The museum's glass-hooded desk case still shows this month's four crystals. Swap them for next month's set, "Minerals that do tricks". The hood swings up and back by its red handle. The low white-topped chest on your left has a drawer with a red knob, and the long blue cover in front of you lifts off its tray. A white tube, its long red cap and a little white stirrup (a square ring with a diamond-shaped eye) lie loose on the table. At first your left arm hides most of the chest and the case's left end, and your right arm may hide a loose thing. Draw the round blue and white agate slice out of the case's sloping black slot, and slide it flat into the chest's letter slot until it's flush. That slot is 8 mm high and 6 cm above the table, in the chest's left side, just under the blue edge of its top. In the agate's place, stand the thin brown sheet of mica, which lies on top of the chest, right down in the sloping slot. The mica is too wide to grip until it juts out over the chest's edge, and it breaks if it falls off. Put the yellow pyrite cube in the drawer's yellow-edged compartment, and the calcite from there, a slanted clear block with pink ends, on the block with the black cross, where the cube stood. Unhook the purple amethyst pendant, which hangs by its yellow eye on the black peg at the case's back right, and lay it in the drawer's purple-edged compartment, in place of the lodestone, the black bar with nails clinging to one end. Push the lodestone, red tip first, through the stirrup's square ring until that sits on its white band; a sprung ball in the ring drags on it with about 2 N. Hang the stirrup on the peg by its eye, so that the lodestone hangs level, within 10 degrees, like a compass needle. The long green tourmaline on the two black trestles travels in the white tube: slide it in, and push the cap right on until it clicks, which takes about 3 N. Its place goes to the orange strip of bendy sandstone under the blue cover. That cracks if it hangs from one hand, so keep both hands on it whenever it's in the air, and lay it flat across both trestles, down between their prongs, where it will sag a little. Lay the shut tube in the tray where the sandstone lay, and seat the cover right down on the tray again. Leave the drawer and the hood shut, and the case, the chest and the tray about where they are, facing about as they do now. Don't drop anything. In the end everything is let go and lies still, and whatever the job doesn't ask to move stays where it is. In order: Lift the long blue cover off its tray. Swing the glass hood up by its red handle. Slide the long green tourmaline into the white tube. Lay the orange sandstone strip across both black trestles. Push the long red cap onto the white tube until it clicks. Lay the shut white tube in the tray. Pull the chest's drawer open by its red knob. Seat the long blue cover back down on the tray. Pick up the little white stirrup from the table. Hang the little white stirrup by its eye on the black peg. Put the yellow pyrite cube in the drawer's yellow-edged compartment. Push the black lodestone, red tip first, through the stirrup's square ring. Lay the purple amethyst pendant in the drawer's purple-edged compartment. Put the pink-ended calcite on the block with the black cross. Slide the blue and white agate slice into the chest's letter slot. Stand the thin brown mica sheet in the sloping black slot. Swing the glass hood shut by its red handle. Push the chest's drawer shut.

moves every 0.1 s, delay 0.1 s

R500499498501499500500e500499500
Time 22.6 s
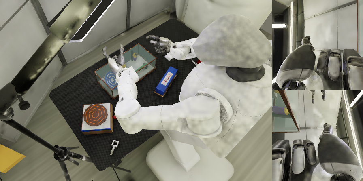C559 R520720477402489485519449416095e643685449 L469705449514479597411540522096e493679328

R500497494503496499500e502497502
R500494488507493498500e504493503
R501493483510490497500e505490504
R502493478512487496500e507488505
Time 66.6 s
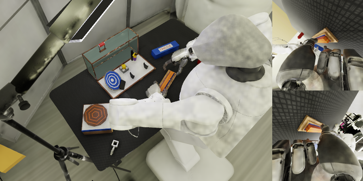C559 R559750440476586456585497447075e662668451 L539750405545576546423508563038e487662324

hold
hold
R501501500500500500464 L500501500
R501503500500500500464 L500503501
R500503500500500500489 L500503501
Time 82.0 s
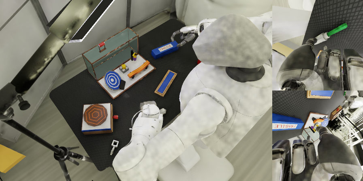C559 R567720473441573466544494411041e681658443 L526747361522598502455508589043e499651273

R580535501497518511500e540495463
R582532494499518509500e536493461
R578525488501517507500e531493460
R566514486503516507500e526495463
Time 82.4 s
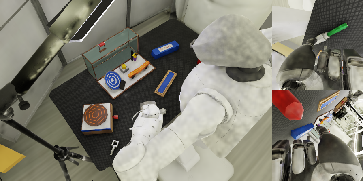C559 R600734472424562481521496402041e696656429 L526747361522598502455508589043e499651273

R550510486503513504500e518495471
R528505491502507502500e509497483
R511501497e503498494
R502499500
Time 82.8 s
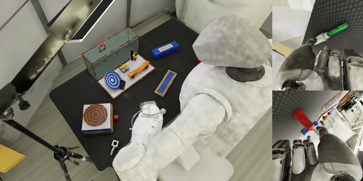C559 R618738467419558495506499400041e703654418 L526747361522598502455508589043e499651273

hold
hold
hold
R499501500501500500507 L500502500500500500505
R499502499501500500507 L500503500500500500505
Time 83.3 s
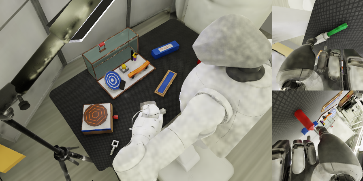C559 R618738468418558495506500400044e703654418 L526747361522598502455508589044e499651274

R499502499 L500504499
R499501499 L500504499
R499502499 L501503500
R499502500 L501503500
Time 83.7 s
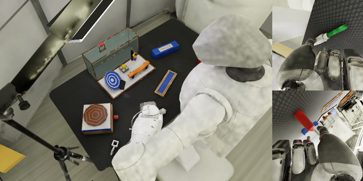C559 R618739467419558495506500400047e703654419 L526748361522598502455508589046e498651275

R498501500 L500504500
R498502499 L500504500
R499502499 L501504499
R499502500 L501504499
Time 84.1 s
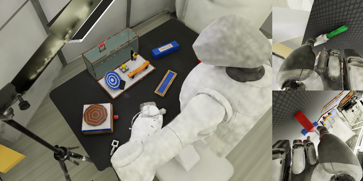C559 R617740467419558495506500400047e702654420 L526750361522598502455508589046e497652276

R499502500 L501504500
R499502500 L501504500
R499501500 L500504500
R499501499 L500504500
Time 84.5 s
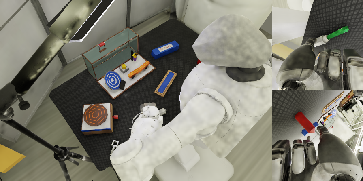C559 R617740467419558495506500400047e702655421 L526751361522598502455508589046e497652277

L501502500
R499502500 L501502499
R498503500 L501502499
R498503500 L501503500
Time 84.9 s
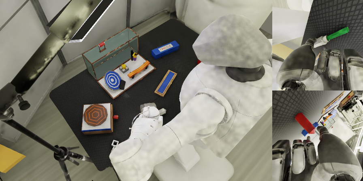C559 R617741466419558495506500400047e701655422 L526752361522598502455508589046e496652278

R498503500e500504499 L501503500
R498502500e500504499 L501503500
R498502501 L500503500
R499503500 L501502500
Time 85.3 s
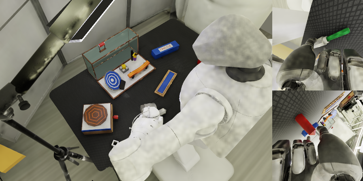C559 R616742466418558495506500400047e701656422 L527754361522598502455508589046e495653279

R498503500 L501502500
R498503500 L501503500
R498503500 L501503500
R498503500 L501503500
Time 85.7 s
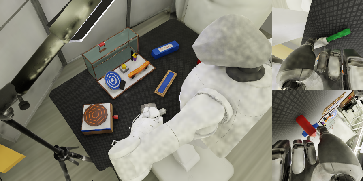C559 R615744466419558495506500400047e699657425 L527755361522598502455508589046e495653280

R498502500 L501503499
R498502500 L501503499
R498503500 L501503500
R498503500 L501502500
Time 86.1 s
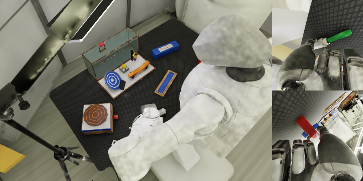C559 R614745466419558495506500400047e698657426 L527756361522598502455508589046e494653281

R498503500e499503501 L501502500
R499502500e501503499 L500502500
hold
hold
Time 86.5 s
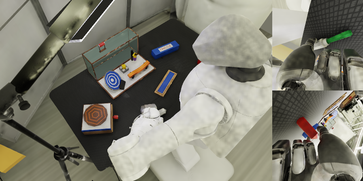C559 R614746466418558495506500400047e698658427 L527756361522598502455508589046e494654282

hold
hold
R500500500500500500460 L501501500500500500460
R500500500500500500460 L501500500500500500460
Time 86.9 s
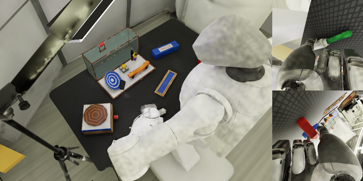C559 R614746466418558495506500400040e698658427 L527756361522598502455508589039e494654282

R500500500500500500470 L500500500500500500471
R500500500500500500470 L499500500500500500471
R500500500500500500470 L500500500500500500471
R500486500 L497486504
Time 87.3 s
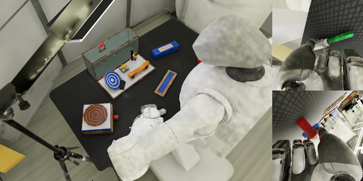C559 R614746466418558495506500400033e698658426 L527756361522598502455508589031e494653282

R500472500 L493472507
R502482501 L495482505
R502497500 L498496502
hold
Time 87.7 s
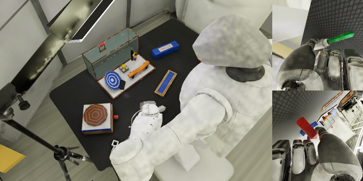C559 R614739466418558495506500400033e703657418 L526750363522598502455508589031e496652278

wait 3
L501496507502503500490e498500504
L505486525506511502490e492500514
L512473545512521505490e485499528
L521461559517529507490e482495540
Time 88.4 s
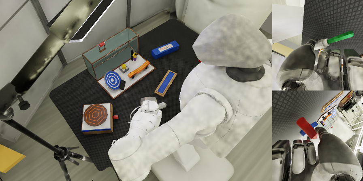C559 R614739466418558495506500400033e703657418 L528744373520598508470498595031e493651285

L531451564519536509490e481490550
L542445561520542512490e484483558
L550444552519545514490e489476562
L554448538517545516490e497470561
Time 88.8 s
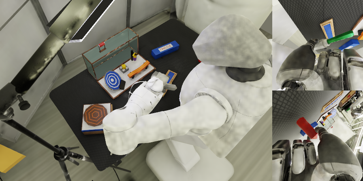C559 R614739466418558495506500400033e703657418 L541724397514596524523473593031e487646304

L553455525515543518490e504467558
L547465514512539519490e510467550
L539475506509533517490e513471541
L528484501506524513490e512477530
